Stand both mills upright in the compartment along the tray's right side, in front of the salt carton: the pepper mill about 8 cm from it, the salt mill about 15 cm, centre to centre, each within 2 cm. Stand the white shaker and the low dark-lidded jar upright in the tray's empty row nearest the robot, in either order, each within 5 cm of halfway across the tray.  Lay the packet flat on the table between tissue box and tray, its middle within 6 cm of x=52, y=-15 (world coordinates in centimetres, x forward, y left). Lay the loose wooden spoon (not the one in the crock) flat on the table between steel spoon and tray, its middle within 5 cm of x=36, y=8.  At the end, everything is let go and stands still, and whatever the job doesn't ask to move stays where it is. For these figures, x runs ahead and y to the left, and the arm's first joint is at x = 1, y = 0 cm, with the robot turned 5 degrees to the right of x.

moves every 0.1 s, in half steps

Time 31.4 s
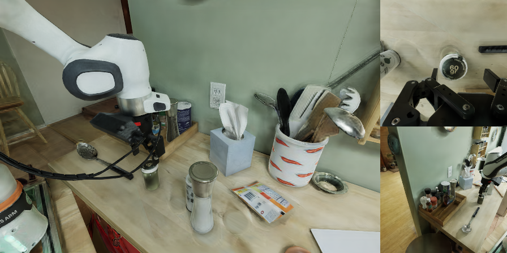C530 R461593363499600502418498557082e370463322

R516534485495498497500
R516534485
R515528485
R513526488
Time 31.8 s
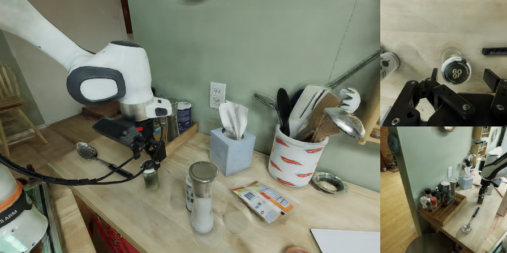C530 R461596362499600501418499557082e373463324

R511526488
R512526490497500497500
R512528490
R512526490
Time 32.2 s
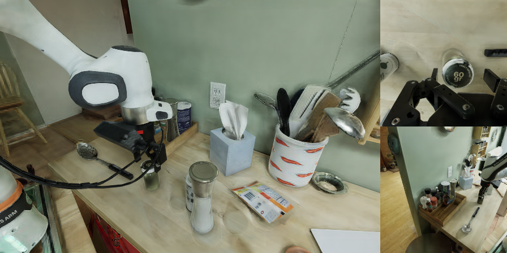C530 R461599362499600500418499557082e375463325

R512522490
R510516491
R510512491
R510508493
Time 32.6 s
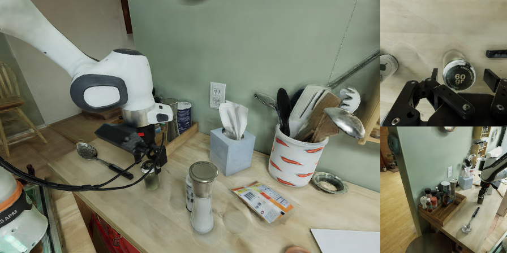C530 R462600362499600500418499557082e376463326

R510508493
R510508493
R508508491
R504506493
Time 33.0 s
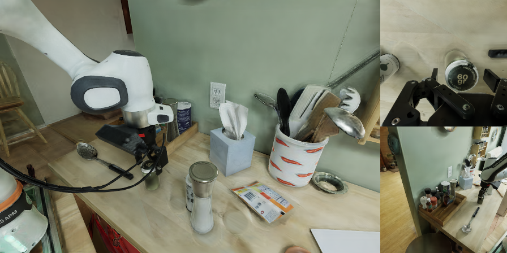C530 R462601361500600500418500558082e377463327

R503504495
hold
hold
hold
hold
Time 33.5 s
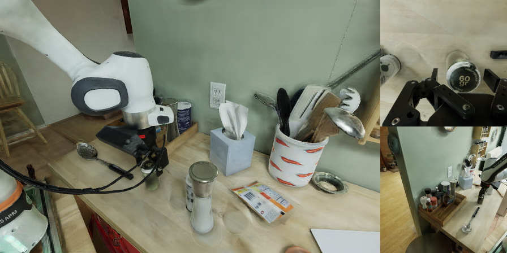C530 R463601361501600499418501557082e377463327

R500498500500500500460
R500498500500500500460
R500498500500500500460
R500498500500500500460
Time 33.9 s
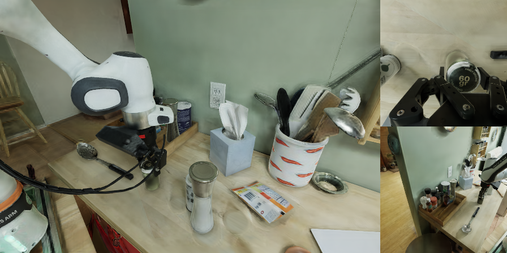C530 R463601361501600499418501557058e377463327

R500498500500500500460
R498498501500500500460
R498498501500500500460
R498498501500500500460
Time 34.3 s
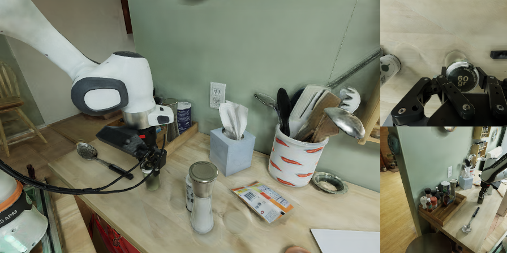C530 R463601361501600499418501557055e376463327

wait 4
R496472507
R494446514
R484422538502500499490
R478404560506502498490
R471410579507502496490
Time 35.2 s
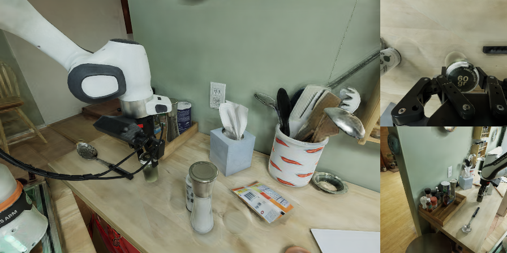C530 R462593365502600500417502556055e371463324

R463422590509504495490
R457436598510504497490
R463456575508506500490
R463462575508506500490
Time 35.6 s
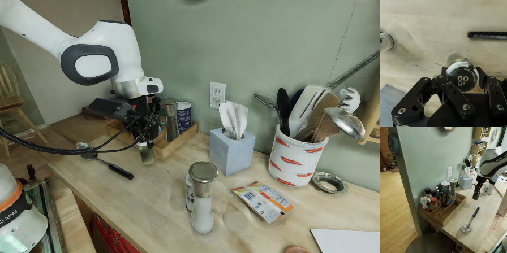C530 R458585376506600502417503555055e364463320

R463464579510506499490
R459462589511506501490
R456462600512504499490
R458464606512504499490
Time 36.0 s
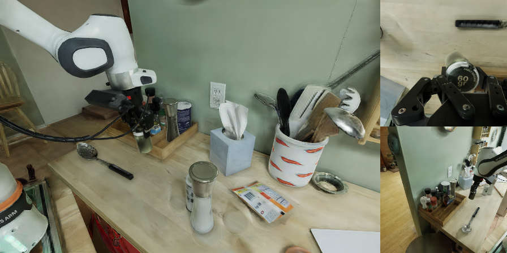C530 R453581386508600506417503555055e362464319

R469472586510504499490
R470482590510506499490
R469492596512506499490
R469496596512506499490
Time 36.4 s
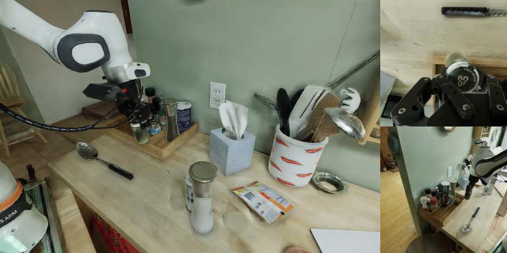C530 R449579396510599509417503556055e362464319

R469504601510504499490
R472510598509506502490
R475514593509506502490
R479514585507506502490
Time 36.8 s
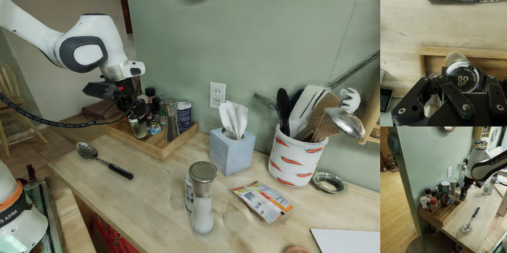C530 R445580406512599512417503556055e364463322

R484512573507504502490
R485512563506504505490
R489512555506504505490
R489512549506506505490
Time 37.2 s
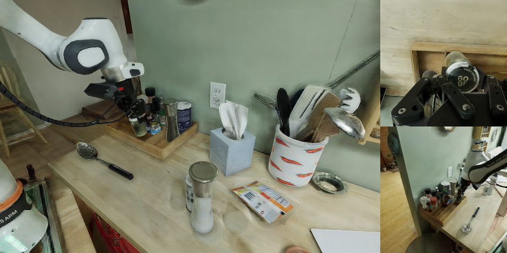C530 R443582411513598513417503555055e366463324

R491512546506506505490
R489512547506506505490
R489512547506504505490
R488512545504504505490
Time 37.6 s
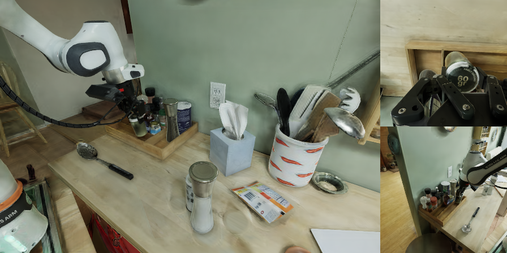C530 R443584414513598513417503556055e368463327

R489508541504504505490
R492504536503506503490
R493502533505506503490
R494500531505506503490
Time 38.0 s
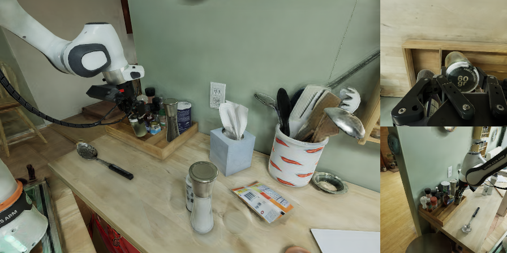C530 R442584415512598513417503556055e369463328

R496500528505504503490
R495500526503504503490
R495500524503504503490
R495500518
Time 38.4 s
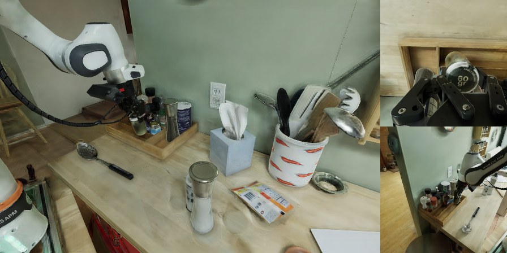C530 R442584418512598514418502557055e369463329

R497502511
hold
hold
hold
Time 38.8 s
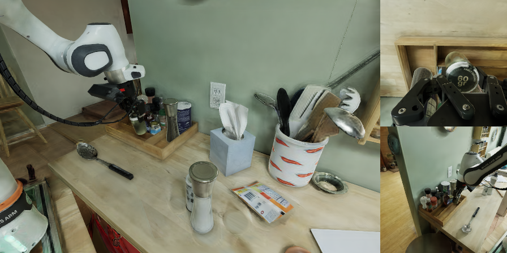C530 R441585419511598514418501558055e370462330

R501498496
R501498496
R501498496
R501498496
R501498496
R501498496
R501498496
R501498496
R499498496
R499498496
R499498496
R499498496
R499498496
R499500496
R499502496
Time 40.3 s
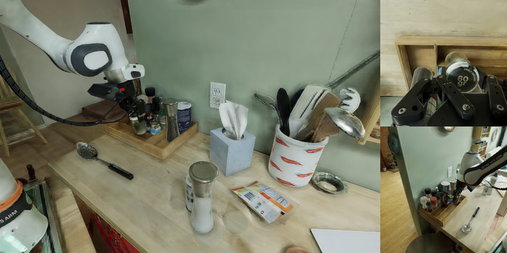C530 R441584419512598515418501558055e370462330

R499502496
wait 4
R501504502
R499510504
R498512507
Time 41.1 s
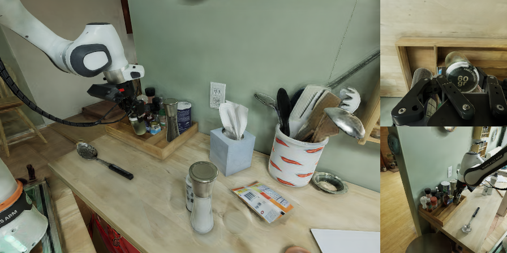C530 R441585418511598514418501558055e370462330

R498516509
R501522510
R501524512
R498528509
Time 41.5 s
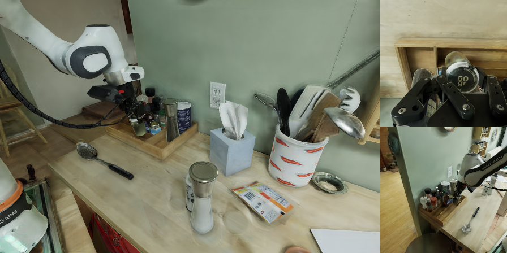C530 R441586418512598515418501558055e370462330

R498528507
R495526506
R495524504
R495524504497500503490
